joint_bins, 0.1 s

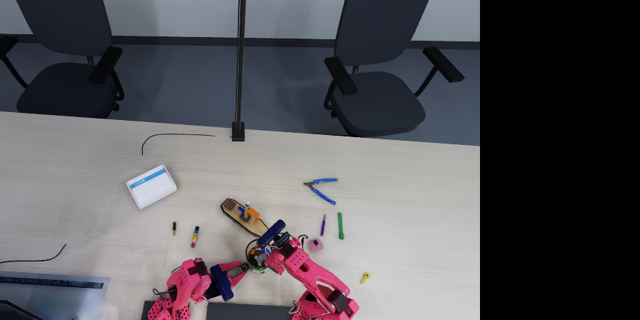R joints -46 -28 34 78 104, 105 -78 74, 8 6 -100, 84 -54 3, 7. L joints 61 25 80 -80 92, 110 6 18, 45 -78 -43, -87 -50 0, 19. Camera -105 24 878, 57 0 -82, 4 -100 3

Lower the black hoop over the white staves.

128 146 111 139 128 0 128 128 128 128 128 0
